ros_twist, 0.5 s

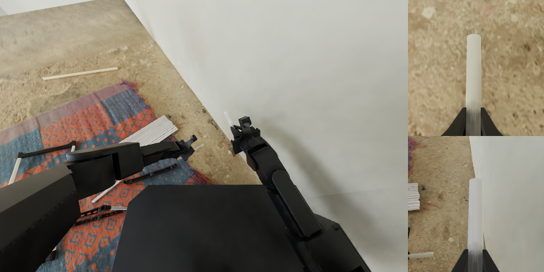R 492 -93 346, 87 32 -37, 40 -91 15, 11. L 524 92 58, 32 -49 -81, -82 -58 2, 12. Base. Camera 217 24 771, 49 0 -87, 0 -100 0

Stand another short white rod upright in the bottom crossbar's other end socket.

right_twist: {linear: {x: 0.000, y: 0.000, z: 0.000}, angular: {x: 0.00, y: 0.00, z: 0.00}}
right_gripper: {position: 0.000}
left_twist: {linear: {x: 0.012, y: 0.013, z: 0.086}, angular: {x: 0.13, y: 0.08, z: -0.69}}
left_gripper: {position: 0.000}
cmd_vel: {linear: {x: 0.000, y: 0.000}, angular: {z: 0.002}}
